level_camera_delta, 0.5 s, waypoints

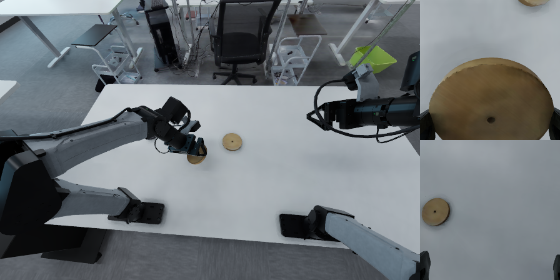R 317 345 280, -26 75 61, 96 13 24, 98. L -81 527 256, 47 88 -2, 83 -45 -34, 90. Camera 620, -4 86 50, 100 4 0

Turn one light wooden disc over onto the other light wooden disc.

R384529498535443533500 L534429517476494427490
